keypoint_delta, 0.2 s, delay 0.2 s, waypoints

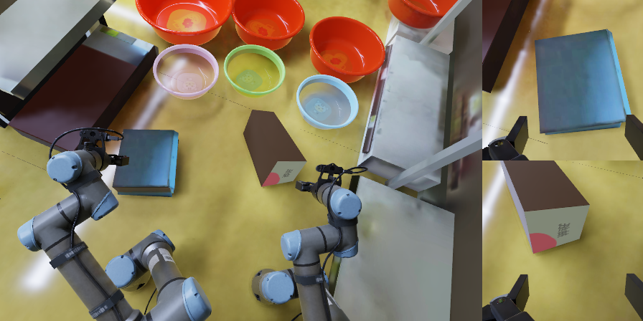R 383 947 328, 5 87 49, 100 0 -9, 88. L -358 936 401, 2 87 50, 100 3 -9, 88. Camera 1369, 11 91 40, 99 -12 0

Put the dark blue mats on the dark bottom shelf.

R440557541460497467458506526 L464551524515503473523501514
